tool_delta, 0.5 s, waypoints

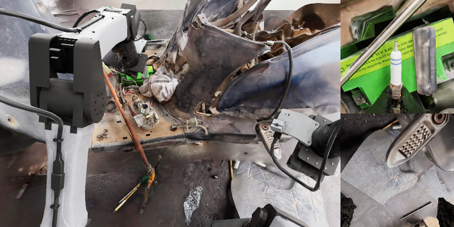R 319 427 158, 11 98 17, 55 -20 81, 79. L -102 542 475, 4 98 19, 98 0 -22, 11. Camera 556, 4 86 51, 100 -4 0

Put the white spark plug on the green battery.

R500501500500499501499 L497498499501500500515
